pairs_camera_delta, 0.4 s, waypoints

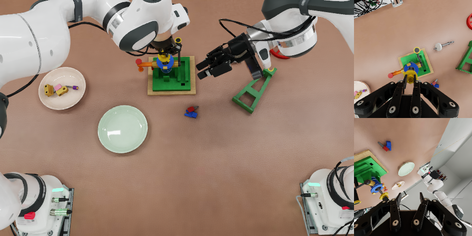R 73 -150 851, -85 43 30, 1 59 -81, 60. L -47 -235 953, 4 16 99, 94 32 -9, 22. Camera 1039, -2 -33 -94

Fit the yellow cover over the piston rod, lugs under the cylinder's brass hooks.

R: position x=+0 y=+0 z=+0 rotation rx=+0.0 ry=+0.1 rz=+0.0 grip=-1 | L: position x=+0 y=+2 z=+19 grip=-22
